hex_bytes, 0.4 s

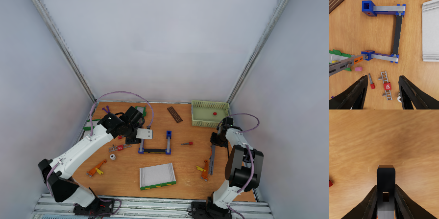R 329 839 399, -8 98 20, 93 14 -34, 20. L -135 662 352, 23 93 28, 3 28 -96, 44. Camera 895, 0 77 63, 100 0 0

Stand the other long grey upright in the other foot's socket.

647272805C005A65CCFFFD3AA2B7F9825879E8C85E
